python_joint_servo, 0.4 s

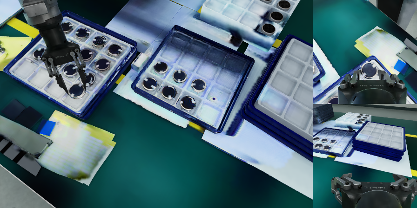R joints -121 72 72 135 19 -32 -37, 297 -350 165, 78 19 -60, 26 -97 3, 102. L joints 142 35 -67 -91 -33 -23 58, 348 237 89, -32 -42 -85, -80 60 1, 45. Camera 198 -114 650, 37 23 -90, 54 -84 0
right.servo_j([-2.117, 1.265, 1.255, 2.354, 0.331, -0.561, -0.648])
right.gripper.move(0.102)
left.servo_j([2.483, 0.612, -1.162, -1.582, -0.571, -0.410, 1.008])
left.gripper.move(0.045)

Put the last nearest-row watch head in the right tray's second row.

left.servo_j([2.517, 0.700, -1.240, -1.614, -0.819, -0.054, 0.830])
left.gripper.move(0.034)
